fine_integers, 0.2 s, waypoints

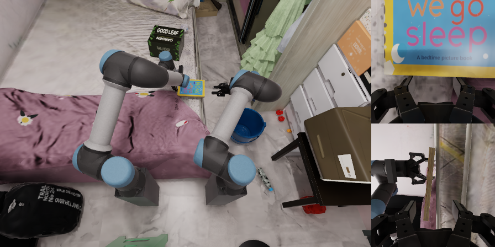R 672 -244 443, -4 100 0, -1 0 -100, 55. L 706 32 452, -1 -20 -98, -100 5 0, 60. Camera -188 -16 1557, 47 -1 -88, -2 -100 0
67243,-24397,44271,-15662,-271,362,5517,70634,3173,45225,20512,-21646,2081,5978

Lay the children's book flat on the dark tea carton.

67270,-24147,44309,-15630,-219,350,5498,70628,2412,45447,20333,-21787,2058,6000
